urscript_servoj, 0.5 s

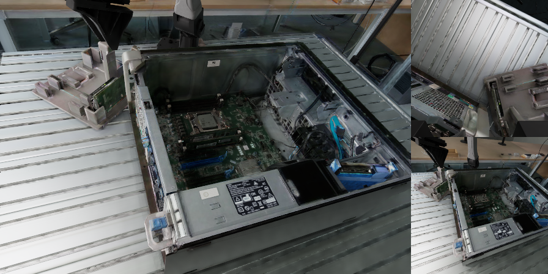R joints -9 105 112 -78 5 18, 359 -60 225, 30 -14 -94, -46 -89 -2, 32. Camera 746 186 497, -65 -6 -76, -25 96 15
servoj([-0.1626, 1.8309, 1.9600, -1.3678, 0.0860, 0.3070])
rq_move(144)

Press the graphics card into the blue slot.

servoj([-0.2982, 1.9096, 1.9587, -1.3658, 0.0040, -0.0076])
rq_move(126)
